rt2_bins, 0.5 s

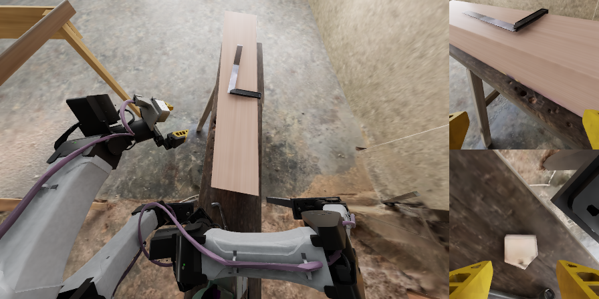R -29 154 33, 0 2 -100, 76 65 1, 53. L 303 229 203, 54 -75 -38, -83 -54 -11, 94. Camera 78 91 565, 32 -4 -95, -3 -100 3

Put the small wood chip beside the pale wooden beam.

0 129 128 117 126 129 127 115 128 128 128 128 128 128 2
